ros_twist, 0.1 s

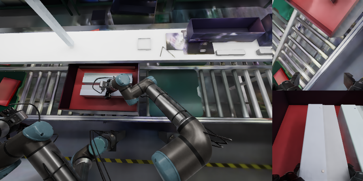R 394 285 232, 2 60 -80, 100 -2 1, 86. L 170 637 454, 29 37 -89, -73 -51 -45, 88. Camera 152 -4 1039, 29 6 -95, 2 -100 -5

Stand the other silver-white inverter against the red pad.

right_twist: {linear: {x: 0.000, y: 0.000, z: 0.000}, angular: {x: 0.00, y: 0.00, z: 0.00}}
right_gripper: {position: 0.050}
left_twist: {linear: {x: 0.000, y: 0.000, z: 0.000}, angular: {x: 0.00, y: 0.00, z: 0.00}}
left_gripper: {position: 0.088}
